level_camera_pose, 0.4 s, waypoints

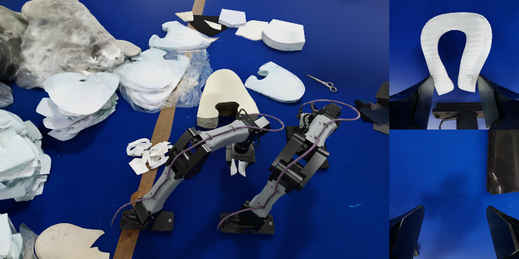R 425 866 442, 3 97 23, 100 -2 -4, 87. L 174 913 409, 0 100 6, 100 0 -8, 61. Camera 969, -1 84 54, 100 1 0
R606717360503597523600498496087 L544728352500600506600500492061

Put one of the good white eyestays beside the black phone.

R605718360500597522600500497087 L547737349498600499600502497041
